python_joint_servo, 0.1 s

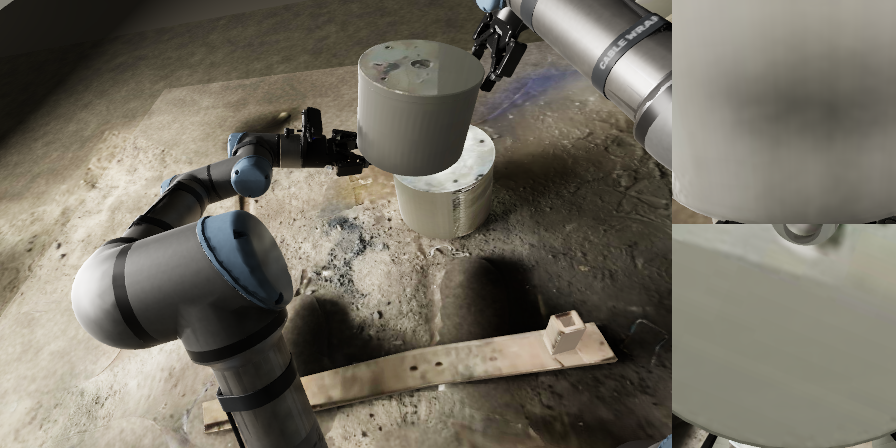R joints -87 -115 -62 -90 119 -83, 684 -279 355, 3 49 -87, 100 -8 -1, 88. L joints -87 -126 -79 -81 21 106, 693 -50 237, -6 -94 -34, -100 6 1, 56. Camera -2 0 848, 65 9 -76, -15 -96 -24
right.servo_j([-1.527, -2.009, -1.084, -1.568, 2.081, -1.444])
right.gripper.move(0.088)
left.servo_j([-1.525, -2.208, -1.373, -1.407, 0.369, 1.845])
left.gripper.move(0.056)

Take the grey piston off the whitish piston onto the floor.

right.servo_j([-1.489, -2.001, -1.093, -1.540, 2.084, -1.405])
left.servo_j([-1.495, -2.196, -1.363, -1.497, 0.376, 1.930])
